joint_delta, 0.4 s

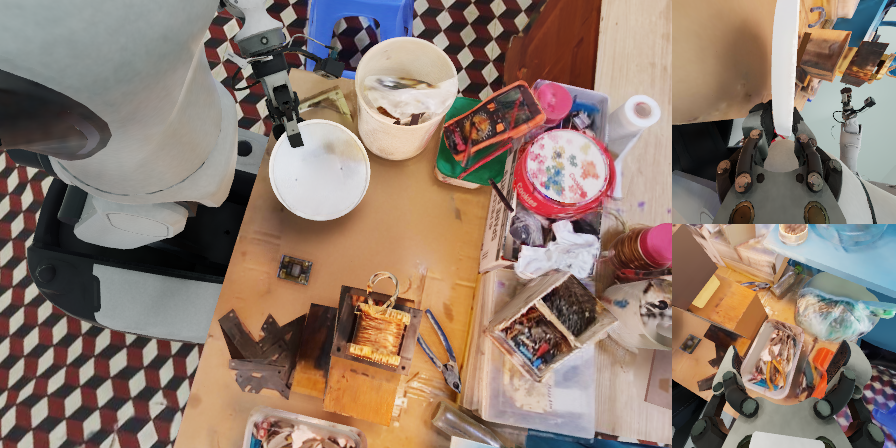R joints -129 -65 130 -103 -63 -49 13, 257 -449 222, 76 31 -57, 38 -93 0, 121. L joints 120 -42 -53 -112 -6 -3 -5, 129 91 155, 42 -70 -57, 36 -45 82, 18. Camera 256 -229 848, -4 25 -97, 99 17 0

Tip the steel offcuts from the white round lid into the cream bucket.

L459401526610580514508496
